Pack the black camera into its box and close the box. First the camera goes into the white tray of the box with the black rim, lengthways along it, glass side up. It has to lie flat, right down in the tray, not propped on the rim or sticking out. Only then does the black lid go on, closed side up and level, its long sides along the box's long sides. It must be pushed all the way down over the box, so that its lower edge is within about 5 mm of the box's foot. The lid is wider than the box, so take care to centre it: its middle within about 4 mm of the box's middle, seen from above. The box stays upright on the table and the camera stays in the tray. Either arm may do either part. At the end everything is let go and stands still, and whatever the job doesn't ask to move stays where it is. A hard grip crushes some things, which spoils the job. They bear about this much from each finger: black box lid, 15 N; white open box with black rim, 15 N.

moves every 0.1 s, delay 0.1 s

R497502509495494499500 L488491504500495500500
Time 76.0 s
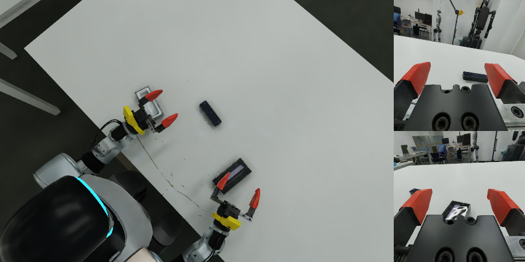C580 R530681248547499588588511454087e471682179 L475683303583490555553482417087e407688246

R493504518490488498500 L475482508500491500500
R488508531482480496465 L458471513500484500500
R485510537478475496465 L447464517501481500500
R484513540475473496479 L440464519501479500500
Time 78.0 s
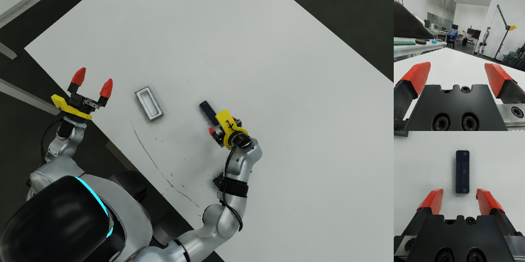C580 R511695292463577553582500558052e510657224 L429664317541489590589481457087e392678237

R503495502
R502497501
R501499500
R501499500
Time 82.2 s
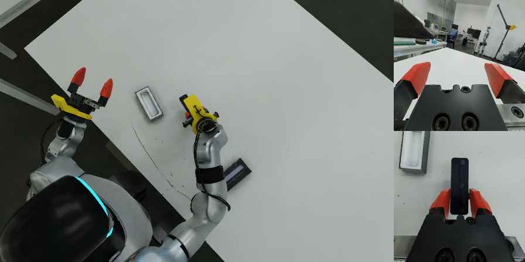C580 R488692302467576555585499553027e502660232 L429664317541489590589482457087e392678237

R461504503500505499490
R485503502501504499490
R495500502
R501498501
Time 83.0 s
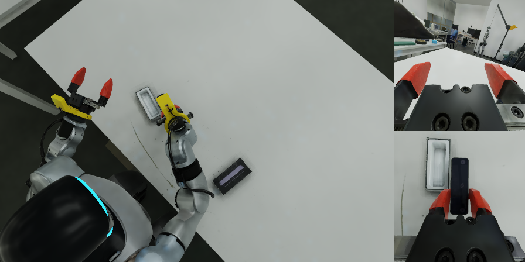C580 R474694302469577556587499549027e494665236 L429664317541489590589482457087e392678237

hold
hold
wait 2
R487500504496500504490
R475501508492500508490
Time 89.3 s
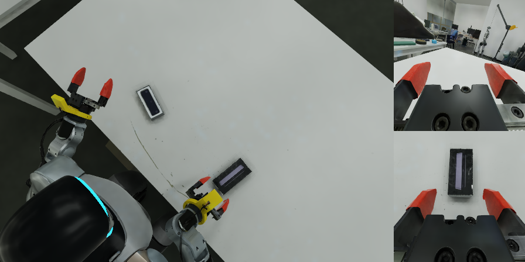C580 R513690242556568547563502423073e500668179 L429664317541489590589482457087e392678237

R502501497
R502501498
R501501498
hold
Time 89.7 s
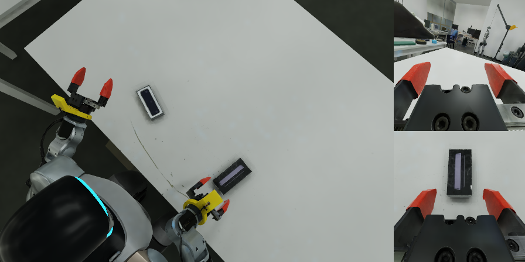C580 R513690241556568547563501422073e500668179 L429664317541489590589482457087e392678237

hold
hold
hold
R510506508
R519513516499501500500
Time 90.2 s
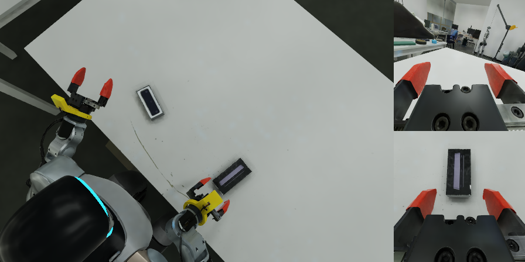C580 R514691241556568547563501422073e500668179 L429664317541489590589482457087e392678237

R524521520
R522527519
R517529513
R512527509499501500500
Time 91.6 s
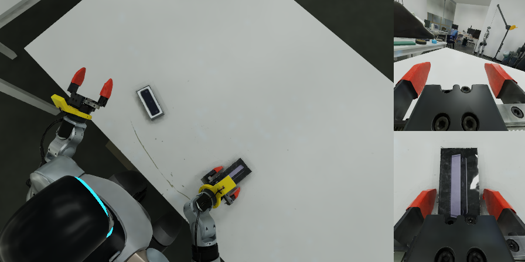C580 R523705249557569545561501421072e500673184 L429664317541489590589482457087e392678237

R500500501500500500492
R500499500500500500492
R500500500500500500492
R500500500500500500492
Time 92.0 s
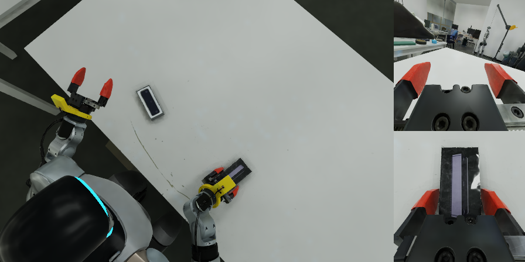C580 R523705249557569545561501421061e500673185 L429664317541489590589482457087e392678237

R500499501500500500492
R500500500500500500492
R500500500500500500492
R500500500500500500492
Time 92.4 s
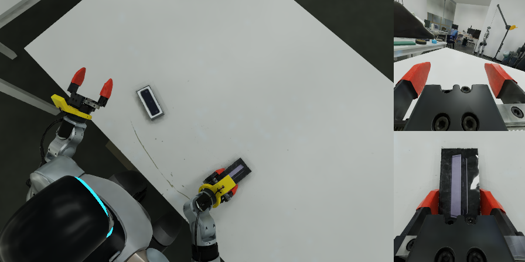C580 R523705249557568545561501421053e500673185 L429664317541489590589482457087e392678237

R500500500500500500495
R499500500500500500495
R500501500500500500506
R500500500
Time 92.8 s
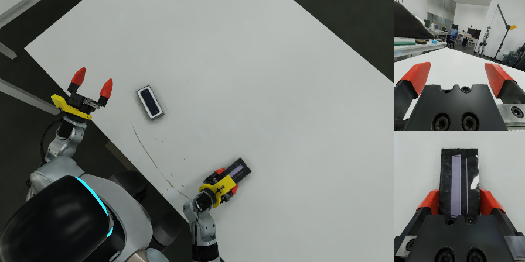C580 R523705249557568545561501421053e500673185 L429664317541489590589482457087e392678237

hold
hold
R496488505500498500500
R492475510500496500500
R481470525501484501500
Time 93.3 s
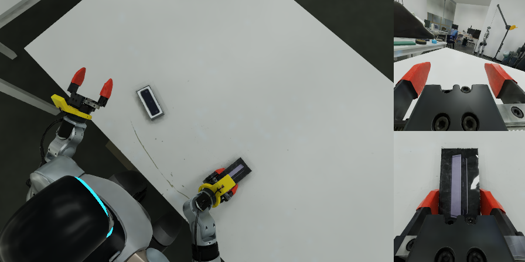C580 R523702250557568546562500422053e501672186 L429664317541489590589482457087e392678237

R473473534500474501500
R467483540499468501500
R462491542498466502500
R463499543497466501500
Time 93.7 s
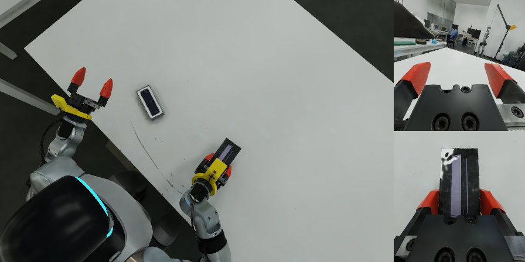C580 R514692264541567562583501444053e507669195 L429664317541489590589482457087e392678237

R463501543498466501500
R465504543498467501500
R467505543498468500500
R468507543498468499500
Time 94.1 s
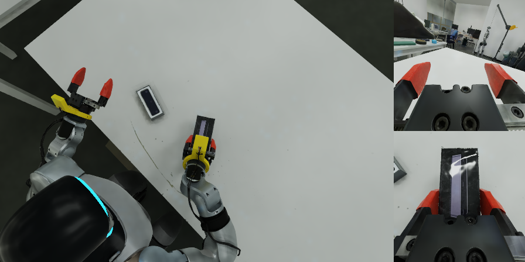C580 R499692282510567573599503485053e510666209 L429664317541489590589482457087e392678237

R469508543498468499500
R471509543499468498500
R472509544499468498500
R480508535500475499500
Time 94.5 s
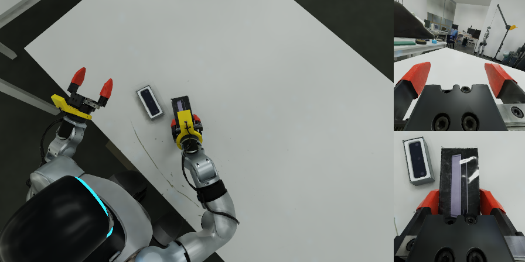C580 R485694298478568570596503527053e509660224 L429664317541489590589482457087e392678237

R488507527500482499500
R497503515501491499500
R501498509501496499500
R504495504
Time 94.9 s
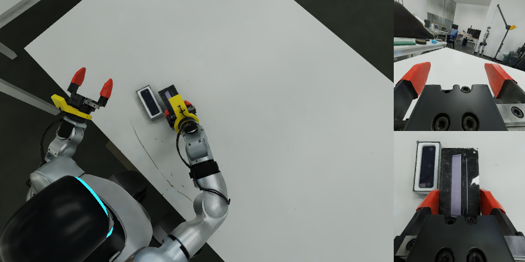C580 R479697306464569563589504546053e504656233 L429664317541489590589482457087e392678237

R502494504
R501493504
R502493504
R502495503
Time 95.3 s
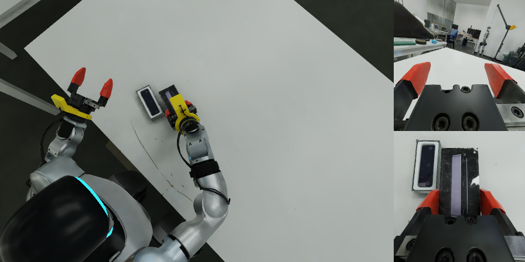C580 R480697306464569562588504547053e504656233 L429664317541489590589482457087e392678237

R501496503
R501497502
R500498501
hold
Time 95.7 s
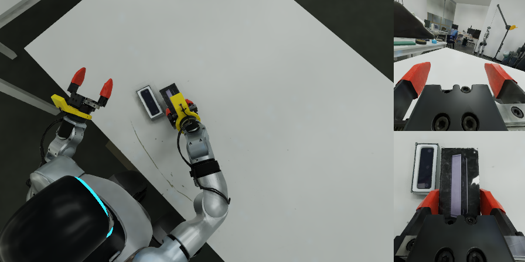C580 R480696307464569563588503547053e504655234 L429664317541489590589482457087e392678237

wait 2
R486500502500500505500
R473500503500501510500
R465501504500501515500
R466502504499502515500
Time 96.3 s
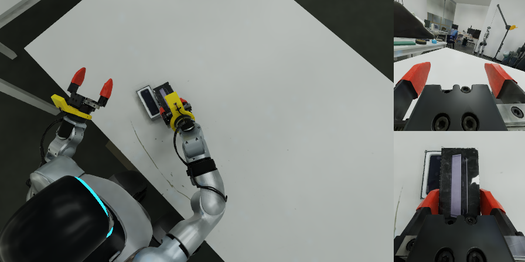C580 R473696308459566563588509548053e502657235 L429664317541489590589482457087e392678237

R478502503499502511500
R484503502499501508500
R486504502499501508500
R486507502499501506500
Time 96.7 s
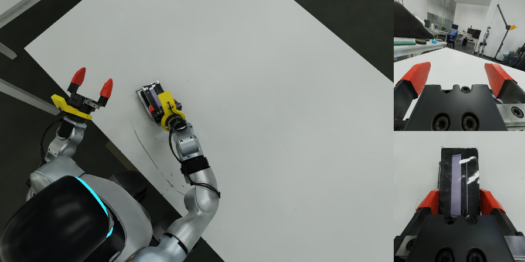C580 R466696309453561564587518546053e499659236 L429664317541489590589482457087e392678237

R490509501499500504500
R492507501
R491506501
R490506500499500498500
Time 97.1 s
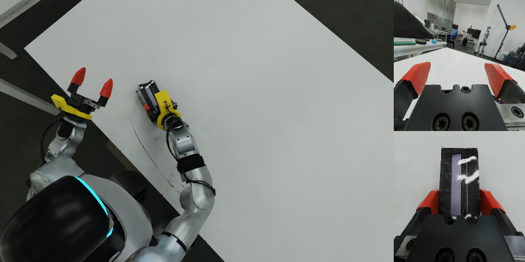C580 R462697310450558564586523546053e496661237 L429664317541489590589482457087e392678237

R491506501500500495500
R493507500500500491500
R493508499500499488500
R495508498500498488500
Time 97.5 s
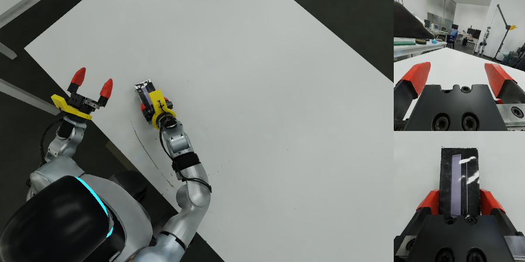C580 R459699311454561565587518545053e494661239 L429664317541489590589482457087e392678237

R496509497500498488500
R497509497500499489500
R497509497500499490500
R498507498500499494500
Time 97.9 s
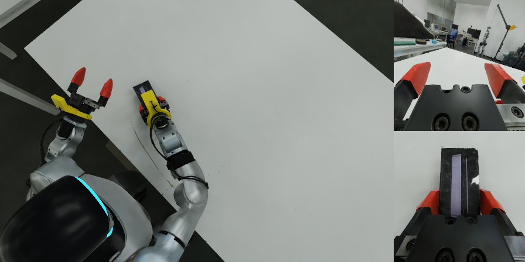C580 R459700311462566564588506546053e492660240 L429664317541489590589482457087e392678237

R499505498499499497500
R499503498
R499503498
R499503498
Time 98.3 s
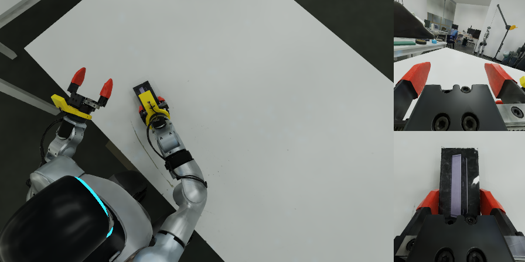C580 R459701311464568564588502547053e492660240 L429664317541489590589482457087e392678237

R499503498
R499502499
R499502499
hold
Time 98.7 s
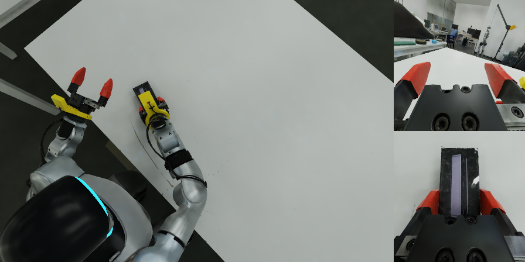C580 R458702310464568564588502547053e492660240 L429664317541489590589482457087e392678237

hold
hold
R499505500
R500510500
R501510500
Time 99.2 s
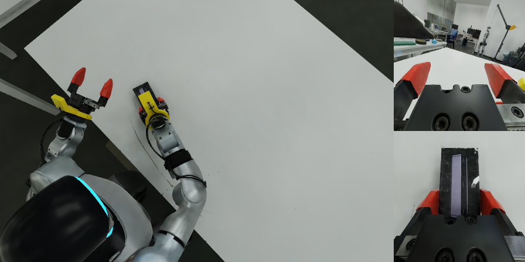C580 R458703310464568564588502547053e491661240 L429664317541489590589482457087e392678237

R501508500
R501504500
R500502500
hold
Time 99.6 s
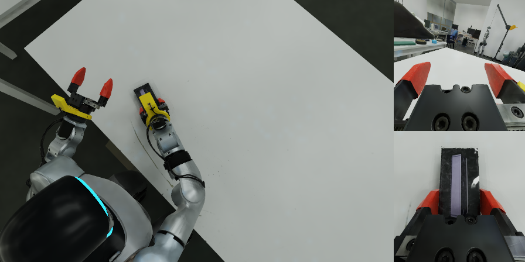C580 R458705310464568564588502547053e491661240 L429664317541489590589482457087e392678237

hold
hold
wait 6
R501501500500500500519
R501501500500500500519
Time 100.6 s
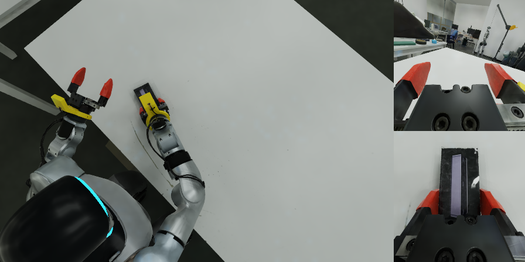C580 R458705310464568564588502547057e491662240 L429664317541489590589482457087e392678237

R500499501501500500511
R500498501
R500498501
R499498501
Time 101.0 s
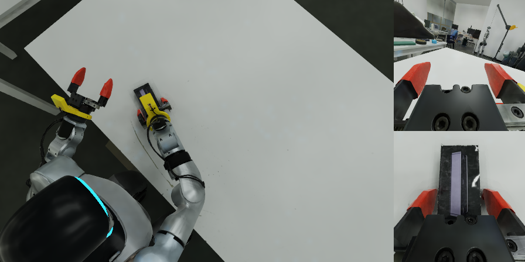C580 R458706310464568564588502547071e491662240 L429664317541489590589482457087e392678237

hold
R501485499
R501471497
R502457490
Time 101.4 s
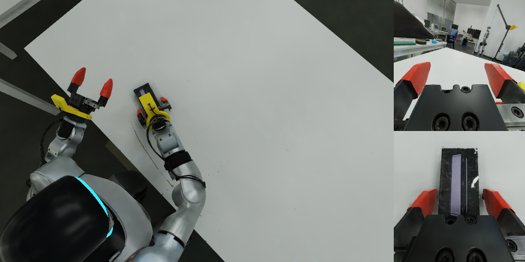C580 R458704310465568564588501547071e491662240 L429664317541489590589482457087e392678237

R502451483
R500466486
R495483492
R496494498
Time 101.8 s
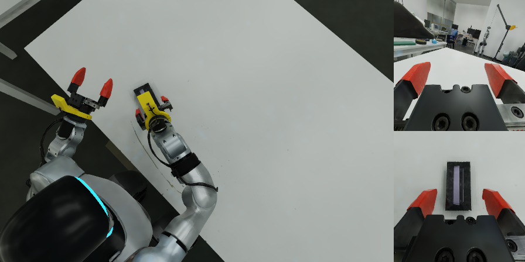C580 R460690306465568564588501547071e498657238 L429664317541489590589482457087e392678237

R498496500
R499497500
R499497501
R499498501
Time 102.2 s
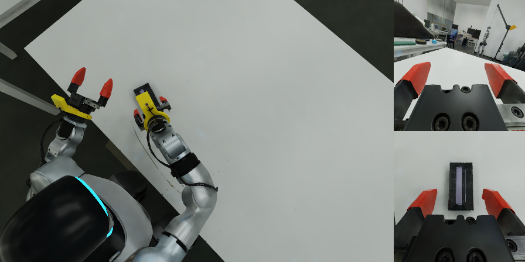C580 R460689306464568564588502547071e498657239 L429664317541489590589482457087e392678237

hold
hold
hold
hold
